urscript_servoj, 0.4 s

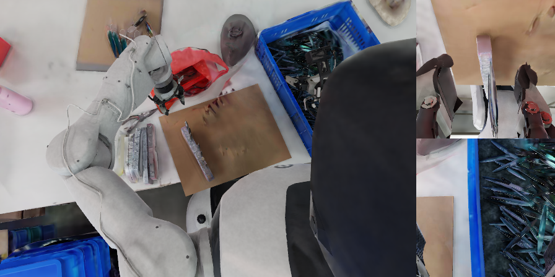R joints -90 -75 91 -127 -75 0 63, 456 -238 202, 81 13 -57, 16 -99 0, 120. L joints 11 -52 -9 -73 -2 48 -88, 428 223 144, -23 -10 -97, 28 -96 3, 56. Camera 107 151 950, 22 -4 -98, -16 -99 0
servoj([-1.5641, -1.3166, 1.5798, -2.2157, -1.3007, 0.0025, 1.1038]) # right
rq_move(0) # right
servoj([0.1986, -0.9088, -0.1494, -1.2744, -0.0385, 0.8435, -1.5284]) # left
rq_move(136) # left

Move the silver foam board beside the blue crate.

servoj([0.1838, -0.9686, 0.0294, -1.1633, -0.2508, 0.8121, -1.4235]) # left
rq_move(139) # left
